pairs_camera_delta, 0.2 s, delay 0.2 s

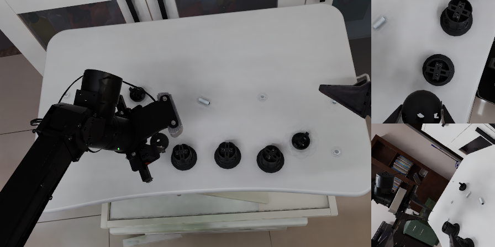R 241 -57 730, -94 -26 22, 25 -10 96, 49. L -55 34 810, 53 14 84, 34 87 -36, 35. Camera 849, -13 -40 -90

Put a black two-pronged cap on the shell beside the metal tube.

R: position x=+0 y=+0 z=+0 grip=+1 | L: position x=+10 y=+3 z=-7 rotation rx=-3.0 ry=-0.4 rz=+9.5 grip=-35
